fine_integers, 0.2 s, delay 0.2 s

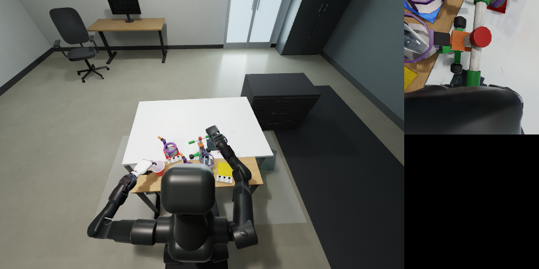R 633 -71 217, 16 30 -94, 82 50 30, 44, tips -54 89 166, -60 150 180, -50 91 113, -69 94 108, -86 95 101. L 406 312 137, 24 -17 -96, 85 -44 29, 44, tips -5 113 152, -4 179 160, 16 107 102, 27 112 103, 43 113 105. Camera -95 -35 1141, 63 1 -78, 2 -100 0
63258,-7091,21692,-14820,-27167,-5398,4427,-5449,8891,16615,-5958,14990,17998,-5040,9135,11290,-6930,9386,10850,-8639,9543,10132,40628,31201,13659,24480,14827,1622,4433,-476,11305,15209,-368,17871,15960,1607,10720,10161,2656,11198,10329,4271,11332,10515

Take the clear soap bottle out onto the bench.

63068,-6878,22981,-14537,-27220,-5499,4975,-5440,8959,16596,-5957,14962,17998,-5040,9135,11290,-6930,9386,10850,-8639,9543,10132,40657,31216,13671,24481,14824,1626,4991,-473,11375,15195,-368,17798,15969,1607,10720,10161,2656,11198,10329,4271,11332,10515
